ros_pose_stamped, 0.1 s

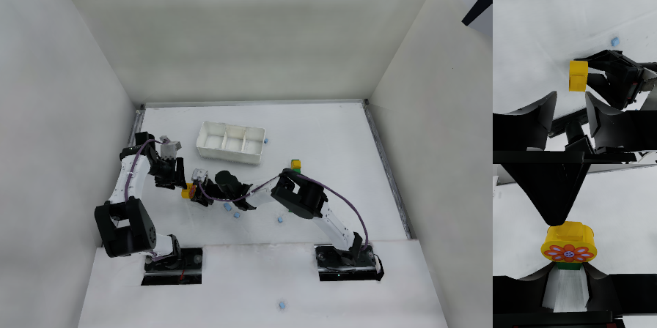R 239 250 41, 16 95 -26, 98 -17 -1, 31. L 246 293 120, 24 -34 -91, -15 -94 31, 49. Camera -172 40 961, 51 0 -86, -2 -100 -1
right_pose: {position: {x: 0.2391, y: 0.2497, z: 0.0414}, orientation: {x: -0.611, y: -0.508, z: -0.463, w: 0.394}}
right_gripper: {position: 0.0314}
left_pose: {position: {x: 0.2456, y: 0.2934, z: 0.1200}, orientation: {x: 0.976, y: -0.052, z: 0.131, w: 0.168}}
left_gripper: {position: 0.0488}

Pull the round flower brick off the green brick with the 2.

right_pose: {position: {x: 0.2391, y: 0.2497, z: 0.0414}, orientation: {x: -0.611, y: -0.508, z: -0.462, w: 0.394}}
right_gripper: {position: 0.0000}
left_pose: {position: {x: 0.2466, y: 0.2836, z: 0.1151}, orientation: {x: 0.976, y: -0.075, z: 0.118, w: 0.168}}
left_gripper: {position: 0.0484}
